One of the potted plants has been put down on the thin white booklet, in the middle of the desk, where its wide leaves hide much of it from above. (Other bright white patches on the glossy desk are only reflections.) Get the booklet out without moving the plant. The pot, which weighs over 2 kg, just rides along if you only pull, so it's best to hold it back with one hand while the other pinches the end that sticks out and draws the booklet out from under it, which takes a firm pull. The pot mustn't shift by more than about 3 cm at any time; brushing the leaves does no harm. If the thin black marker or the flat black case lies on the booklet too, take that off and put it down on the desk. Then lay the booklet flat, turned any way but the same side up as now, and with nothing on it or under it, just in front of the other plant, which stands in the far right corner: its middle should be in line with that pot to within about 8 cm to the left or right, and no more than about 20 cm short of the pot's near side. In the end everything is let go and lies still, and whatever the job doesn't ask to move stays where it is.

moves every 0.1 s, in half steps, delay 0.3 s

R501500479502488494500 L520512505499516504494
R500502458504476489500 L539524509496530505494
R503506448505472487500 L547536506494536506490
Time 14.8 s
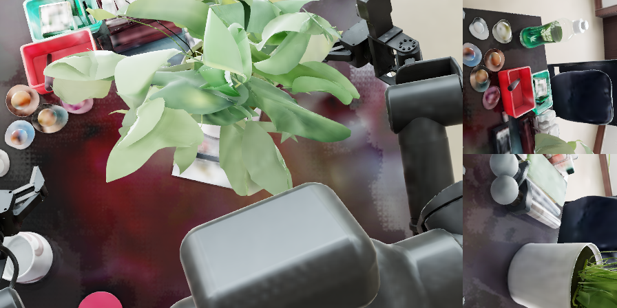C578 R540762370449558564579503561107e579727252 L402731294493558581600500509107e439720181

R501506448503470486500e580470483 L546534508495536507493
R503506448503470486500e582466488 L547536506494536506491
R504506446505470485500 L549534506494536506494
R501508443503470486500 L549532506493536508491
R502508446503472486500 L549534506495536509494
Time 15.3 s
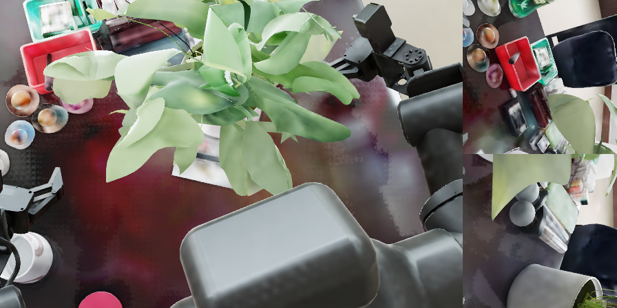C578 R540761360441561554564494576107e591723248 L412736297512559580598505481095e431714176

R501506448505472487500 L548532508495536507491
R500506445503470486500 L546532508494536506493
R502506446503470486500 L545530511495536507490
R501504448505470487500 L545530511495536507493
R501506448505472487500 L545530509495536507491
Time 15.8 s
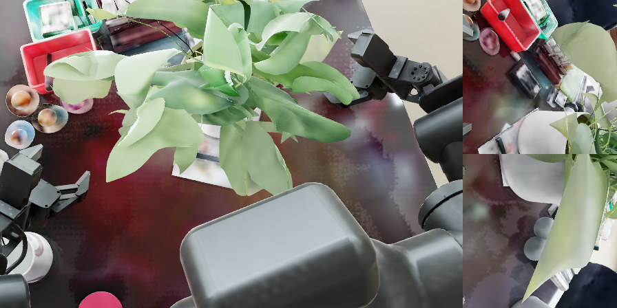C578 R541762349437565542543485589107e603716245 L424743299531564571588510453084e419708177

R499506447503472486500 L545528509497536508494
R496508446502470488500 L545530509495538507491
R494506449504470489500 L545530509495538507494
R494508451503470486500 L544528513497536509491
R490506450503470486500 L545528511497536509493
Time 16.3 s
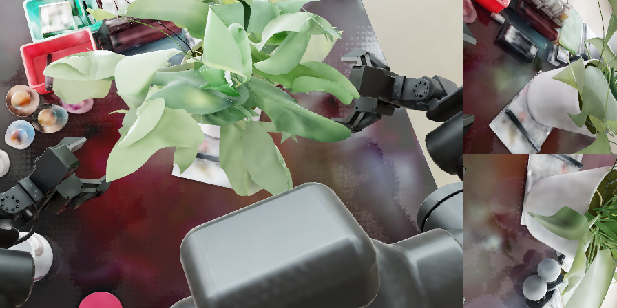C578 R541763334436572526513477596107e613708244 L437751301549569553564513424069e407705187

R485506450505470487487 L545526511497536508490
R484508450504470489487 L545526511495536507493
R481508451502470488479 L547526512496536505491
R480508453503472486487 L546526514498534506494
R475506457504470489481 L546528514497534508491
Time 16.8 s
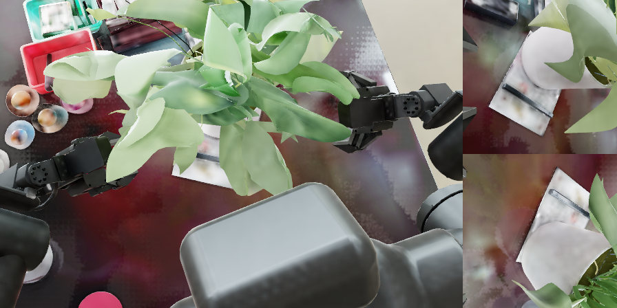C578 R538764323440579513485473595100e619702247 L449759303558575531533513407055e403706202

R473506457504470489486 L548526515495536507494
R472508459505470487480 L550528515495536507491
R470506458504470489486 L552532516497536508493
R471506460504472489481 L552536514499526504494
R474506465505474491486 L546534514499516502500
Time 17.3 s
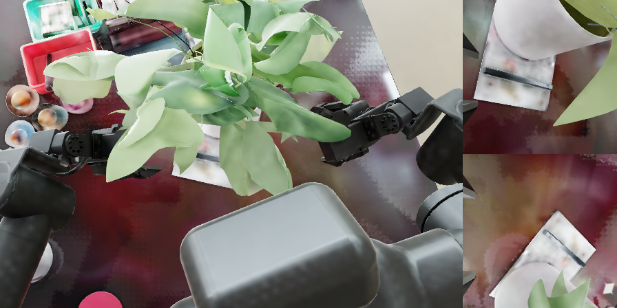C578 R533767311448585500457474586071e622699253 L460766305560580509501510401043e406711217

R479502476504482495492 L532526507499510502500
R487502483502488494486 L525520507
R488502485502490494488 L521520505
R490500486501490496492 L522516503
R491500488501492498500 L518514504
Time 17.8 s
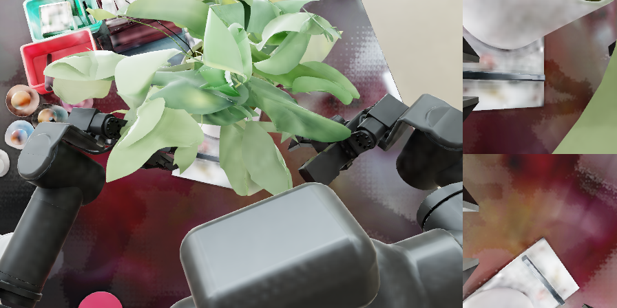C578 R528768303456590493438475574047e621700259 L471774308558582497483509402036e413715229

R493500491501494498500 L515512505
R494500494501494498500 L511510504
R494500494 L509508503
R496502494501496498500 L509506503
R494502494501494498500 L511506504
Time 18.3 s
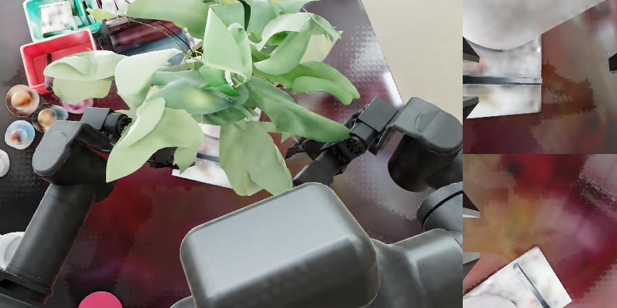C578 R526769300460591491433477570037e620701261 L475778308558582497483509402036e415717231

R493500495 L509508503
R497500497 L506504502
hold
hold
hold
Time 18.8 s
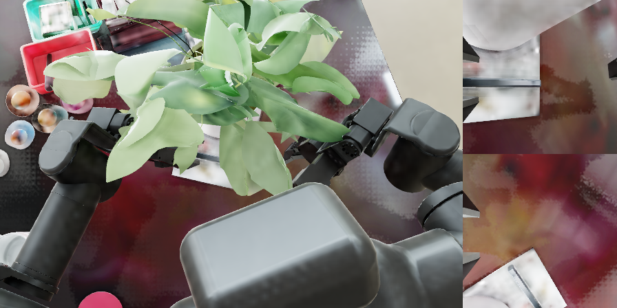C578 R525769299461592490430477567037e619702262 L477780309558581497482509402036e417718232

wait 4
L500506500
L498510499500504500500
L497512497
L498506499
L501508498
L500510500
L499512497
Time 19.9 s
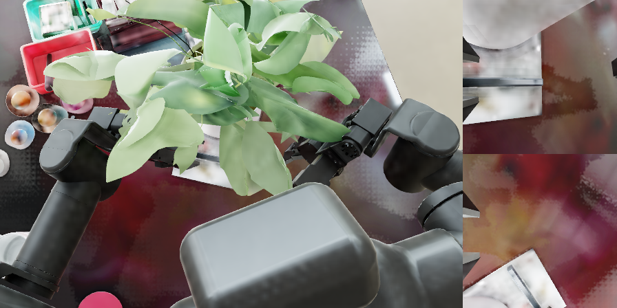C578 R525769299461592490430477567037e619702262 L477782309558582496481509402036e417718233

L500510500
L500512500
L500510500
L500510500
L500512500
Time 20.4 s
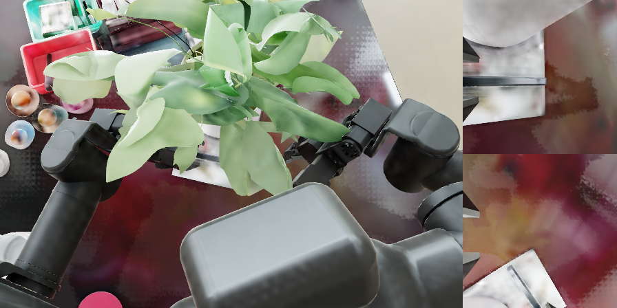C578 R525769299461592490430477567037e619702262 L477784309558581496481509402036e418718233

L501512498
L499510497
L500500500
hold
hold
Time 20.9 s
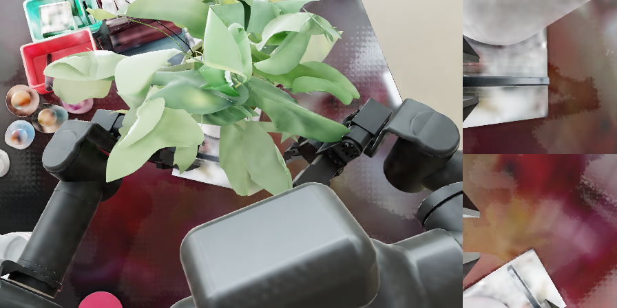C578 R525769299461592490430477567037e619702262 L477786309558581496480510402036e419718234

hold
L501498498
L501494498
L499494497500502500464
L498498499500500500464
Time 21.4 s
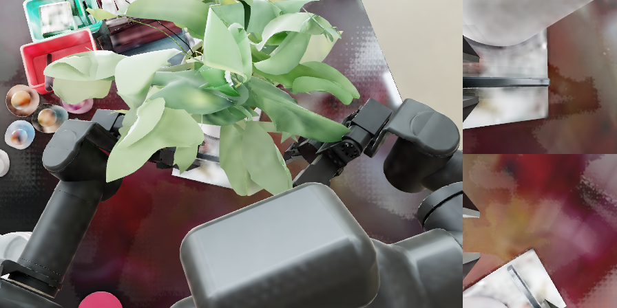C578 R525769299461592490430477567037e619702262 L477786309558581496481509402036e419718234

L497500501500500500477
L497500501500500500488
L497500501500500500488
L497500501500500500488
hold
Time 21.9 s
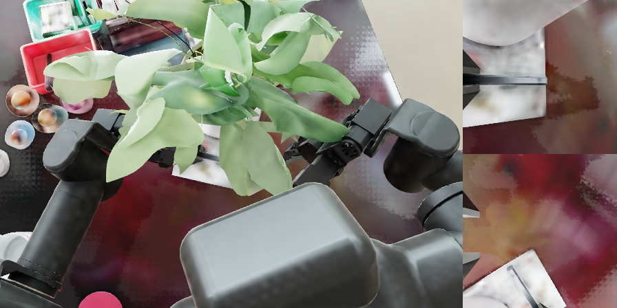C578 R525769299461592490430477567037e619702262 L477785309558581496480509402012e418718233

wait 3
L494474492
L490448486
L468452489503494499490
L448470490503488499490
L431490491500484500490
L430496495500484500490
L434500496500486500490
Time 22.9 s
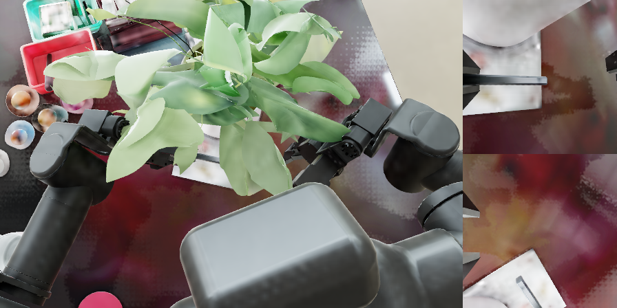C578 R525769299461592490430477567037e619702262 L473777307558581498482510402012e414716229

L436500497500486500490
L430502495500484500490
L432502495500484500490
L432502493500484500490
L430500495500484500490
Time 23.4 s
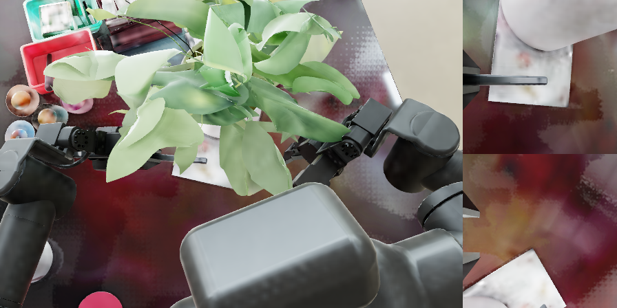C578 R525769299461592490430477567037e619702262 L457777306558581504494509401012e408713222

L430502495500486500490
L442508497500488500490
L453514496500488500490
L461512495500490500490
L476506496
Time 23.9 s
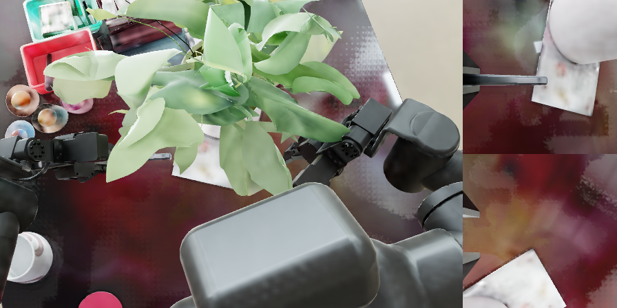C578 R525769299461592490430477567037e619702262 L438777305557581513509509401012e403709216

L492512499
L499520502
L502520501
L502516501
L502512501
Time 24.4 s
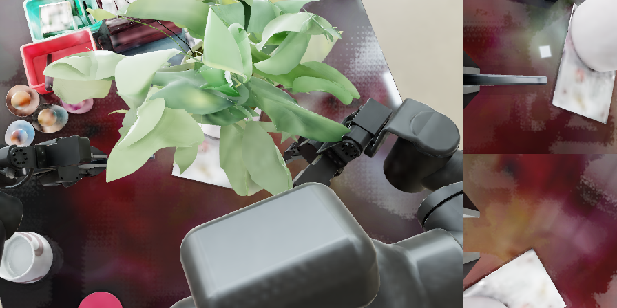C578 R525769299461592490430477567037e619702262 L431781304556582516515509401012e402708215

L504512501
L504512501
L504512501
L504508501
L504504501
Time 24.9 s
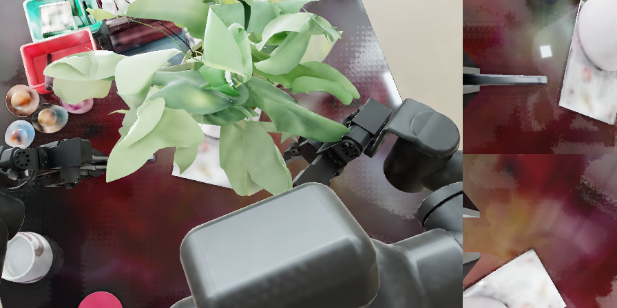C578 R525769299461592490430477567037e619702262 L430784304556581516515509401012e403709216

hold
hold
hold
hold
hold
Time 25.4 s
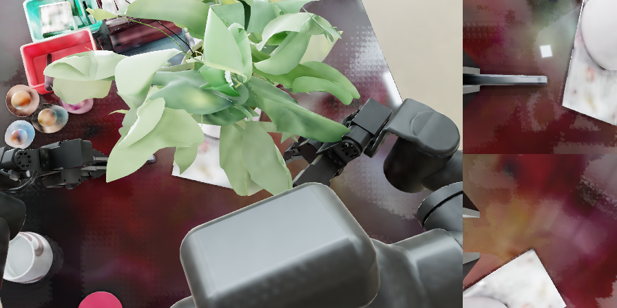C578 R525769299461592490430477567037e619702262 L430786304556581516515509401012e404710217

hold
hold
L500500500500500500521
L500500500500500500521
L500500500500500500517
L500500500500500500505
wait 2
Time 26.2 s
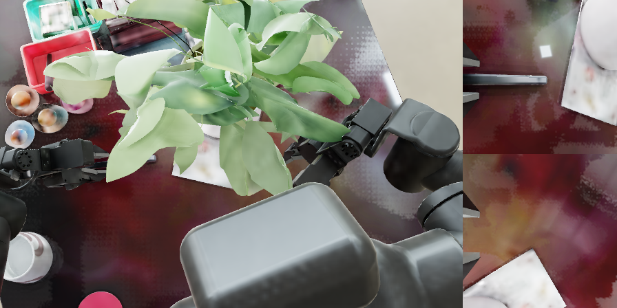C578 R525769299461592490430477567037e619702262 L431786304556581516515509401029e404710217

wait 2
L500478500
L500456500
L496446499
L496446499
L496470499
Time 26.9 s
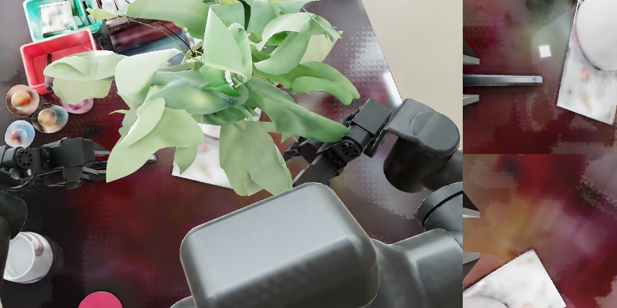C578 R525769299461592490430477567037e619702262 L431783304556581516514509401032e403709216

L494492498
L495502496
L495500496
L497500497
L497500497
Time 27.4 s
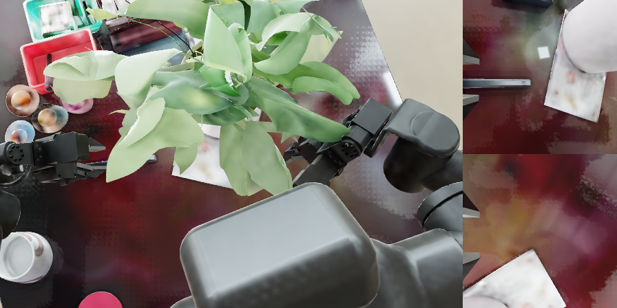C578 R525769299461592490430477567037e619702262 L431775304556581516514510401032e401707214

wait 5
R493502495501492496500 L530496498503494491493
R484506490502484494500 L561492496505488480493
R477506492502482494500 L571494491502488477495
R479506493503484492500 L572494493502488477491
R479506493505484493500 L574492494503488478492
R479506493504482495500 L573492492503488480495
R479506493502482494500 L570492493503488480492
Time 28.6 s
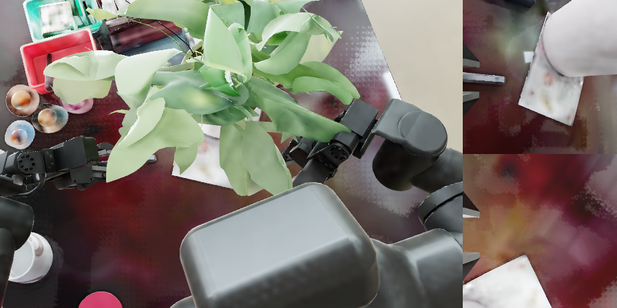C578 R522770297467593487422480559037e616705265 L442773303564573522523509403025e404709209

R479506493503482492500 L574490494503488478492
R479506493503484492500 L572492493503488478495
R479506493503484492500 L572494493504486476494
R477508492505482493500 L573494496504486476495
R477506492504482495500 L568494494503488478500
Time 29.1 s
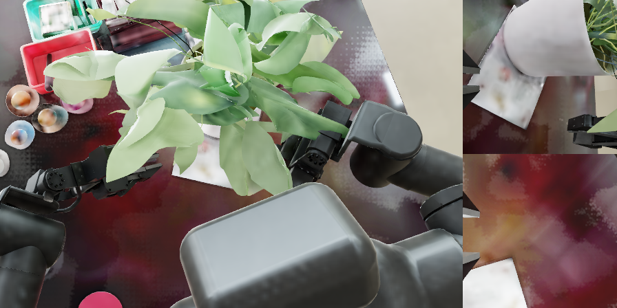C578 R517772294475596485412484546037e609710269 L460771302574559532536506407012e411714203

R477510492503482492500 L567500502502492482495
R474514495503480491500 L571508510501492484500
R476512496502484494500 L559506512502494488500
R478514503503490497500 L554516517
R482518504501492496500e479502529 L552522527
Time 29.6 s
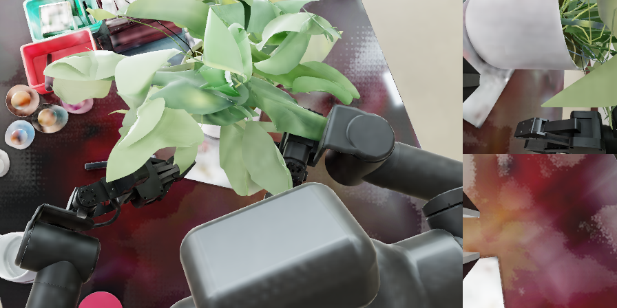C578 R512774292485598484405490530037e602715273 L477770302579544542547501412000e420719199

R484518503501492496500e481500529 L552518527
R494510506 L530512517
R491512507 L523512514
R488516509 L522512516
R490516509 L526508517
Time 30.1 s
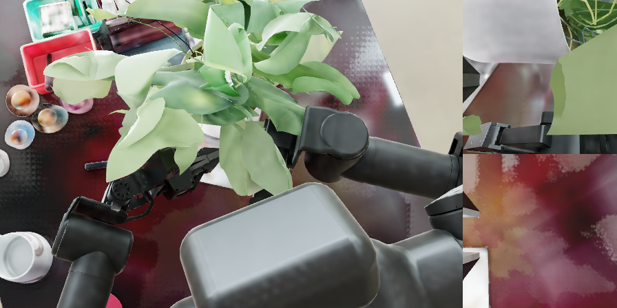C578 R507778292489598485403493521037e595717278 L489774307580540544548500412000e429724203

R492514506 L520508515
R494510506e495496515 L517506512
R494508504e499494516 L514506509
R500508506 L514504507
R499508504 L514504507
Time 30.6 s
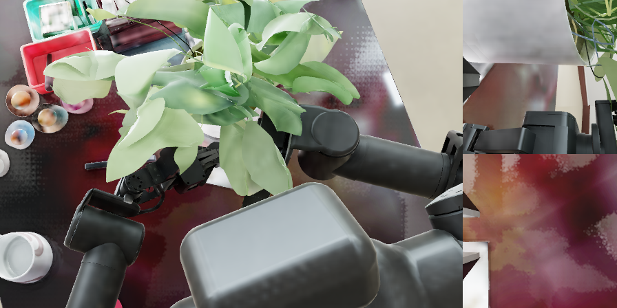C578 R504781293489598485403493521037e592718279 L494777310580541544548499412000e432726207

R496508505 L514504509
R494506504 L512504508
R497504503 L509500505
L506500502
L505500504
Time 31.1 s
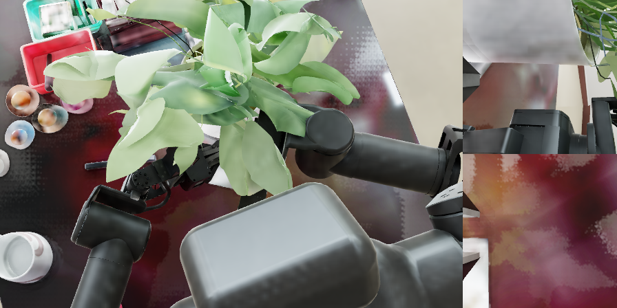C578 R503783294490598485402493521037e591717281 L496778312580541544548499412000e434727209

L505498504
L504498501
L504498501
hold
hold
